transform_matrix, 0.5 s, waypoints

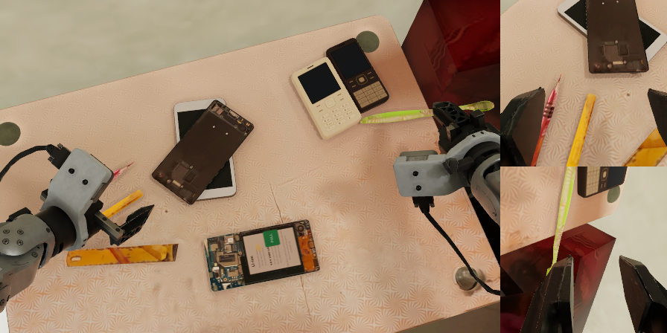R 321 -300 98, 76 -4 -65, 65 19 74, 34. L 332 100 60, 48 -61 -64, -78 -63 2, 78. Camera 98 -10 735, 32 -7 -94, -22 -98 0
right matrix: -0.096 0.645 0.758 0.321 0.981 0.190 -0.038 -0.300 -0.169 0.740 -0.651 0.098; gripper: 0.034
left matrix: 0.409 -0.777 0.478 0.332 -0.486 -0.629 -0.606 0.100 0.772 0.016 -0.635 0.060; gripper: 0.078

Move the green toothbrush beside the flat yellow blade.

right matrix: 0.093 0.788 0.608 0.334 0.985 0.014 -0.169 -0.327 -0.142 0.615 -0.776 0.072
left matrix: 0.367 -0.796 0.481 0.322 -0.468 -0.605 -0.644 0.173 0.804 0.012 -0.595 0.081; gripper: 0.080
